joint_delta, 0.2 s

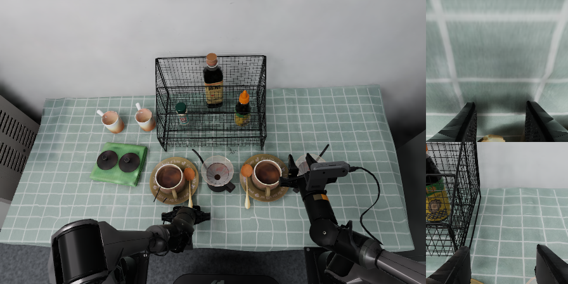R joints 48 58 -11 72 -46 -46, 269 -217 184, 94 5 -33, 5 -100 -1, 42. L joints -69 96 -27 58 28 58, 172 113 16, 46 0 -89, 2 100 1, 30. Camera 0 -2 873, 43 3 -90, -2 -100 -5

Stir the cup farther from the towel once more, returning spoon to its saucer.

R500500500500500500499 L496486490478516523501
